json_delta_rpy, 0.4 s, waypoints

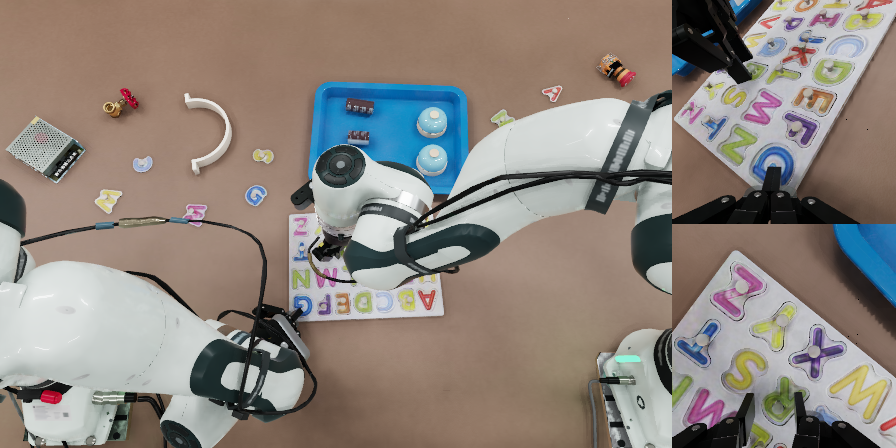R 226 41 30, 1 1 -100, 68 -73 0, 37. L 90 132 22, 62 -36 -70, -74 -57 -36, 0. Camera -110 23 1043, 35 3 -93, 1 -100 -3

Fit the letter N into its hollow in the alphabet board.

{"right": {"position": {"x": 18.2, "y": -32.7, "z": 58.8}, "rotation": {"roll": -0.4, "pitch": 0.6, "yaw": 8.6}}, "left": {"position": {"x": -2.1, "y": 5.9, "z": -13.8}, "rotation": {"roll": 1.3, "pitch": 0.4, "yaw": 0.1}}}
